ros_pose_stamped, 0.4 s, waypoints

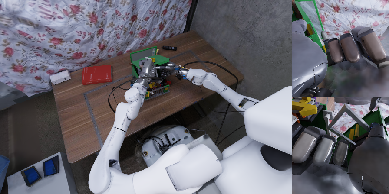R 576 2 254, 9 100 1, -83 7 55, 63, tips -72 -126 233, -71 -203 233, -25 -142 141, -5 -144 132, 11 -151 128. L 580 92 306, 92 14 -37, 33 -78 52, 34, tips -72 142 216, -72 188 220, -35 149 126, -22 154 116, -3 163 109. Camera 30 341 963, 46 -23 -86, -45 -89 0
right_pose: {position: {x: 0.5762, y: 0.0019, z: 0.2543}, orientation: {x: -0.306, y: 0.632, z: 0.611, w: 0.365}}
right_gripper: {position: 0.0630}
right_thumb: {thumb_x: -0.0721, thumb_y: -0.1255, thumb_z: 0.2334}
right_index: {index_x: -0.0711, index_y: -0.2035, index_z: 0.2327}
right_middle: {middle_x: -0.0250, middle_y: -0.1421, middle_z: 0.1415}
right_ring: {ring_x: -0.0052, ring_y: -0.1436, ring_z: 0.1316}
right_little: {little_x: 0.0111, little_y: -0.1508, little_z: 0.1280}
left_pose: {position: {x: 0.5800, y: 0.0924, z: 0.3059}, orientation: {x: 0.770, y: 0.304, z: 0.547, w: 0.124}}
left_gripper: {position: 0.0341}
left_thumb: {thumb_x: -0.0717, thumb_y: 0.1420, thumb_z: 0.2164}
left_index: {index_x: -0.0724, index_y: 0.1879, index_z: 0.2201}
left_middle: {middle_x: -0.0349, middle_y: 0.1494, middle_z: 0.1255}
left_ring: {ring_x: -0.0216, ring_y: 0.1537, ring_z: 0.1162}
left_little: {little_x: -0.0026, little_y: 0.1626, little_z: 0.1085}

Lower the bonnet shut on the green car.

right_pose: {position: {x: 0.5762, y: 0.0018, z: 0.2544}, orientation: {x: -0.306, y: 0.632, z: 0.612, w: 0.365}}
right_gripper: {position: 0.0208}
right_thumb: {thumb_x: -0.0722, thumb_y: -0.1253, thumb_z: 0.2334}
right_index: {index_x: -0.0709, index_y: -0.2031, index_z: 0.2327}
right_little: {little_x: 0.0110, little_y: -0.1510, little_z: 0.1279}
left_pose: {position: {x: 0.5846, y: 0.0831, z: 0.3016}, orientation: {x: 0.771, y: 0.303, z: 0.545, w: 0.129}}
left_gripper: {position: 0.0186}
left_thumb: {thumb_x: -0.0696, thumb_y: 0.1462, thumb_z: 0.2153}
left_index: {index_x: -0.0707, index_y: 0.1842, index_z: 0.2193}
